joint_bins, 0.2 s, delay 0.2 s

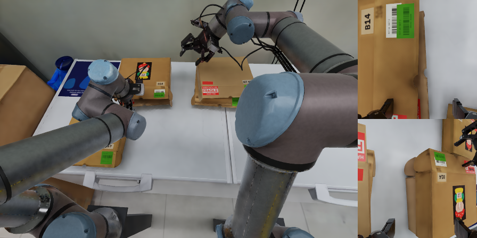R joints 92 -57 69 -101 -54 -1, 701 6 224, -3 59 -81, -4 81 59, 88. L joints 65 -87 128 -148 -81 -116, 524 260 123, 34 2 -94, -94 -5 -35, 88. Camera 75 2 750, 50 5 -87, 6 -100 -2

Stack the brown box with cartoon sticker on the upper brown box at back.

128 128 128 128 128 128 255 138 130 113 143 120 136 255
